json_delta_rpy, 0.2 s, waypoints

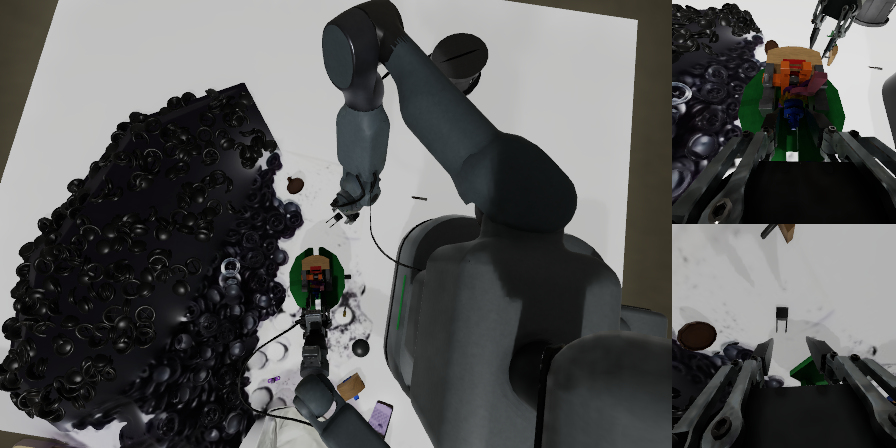R 255 -241 105, 14 15 -98, -80 59 -2, 48. L 290 15 172, 15 -76 -63, -97 -22 4, 35. Camera 246 -89 1187, 2 -12 -99, -99 -16 0

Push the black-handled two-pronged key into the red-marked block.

{"right": {"position": {"x": -1.3, "y": -8.2, "z": -13.1}, "rotation": {"roll": 0.5, "pitch": -0.3, "yaw": -2.3}, "grip": 0.47}, "left": {"position": {"x": -0.2, "y": 0.0, "z": 0.1}, "rotation": {"roll": 0.0, "pitch": -0.1, "yaw": -0.1}}}
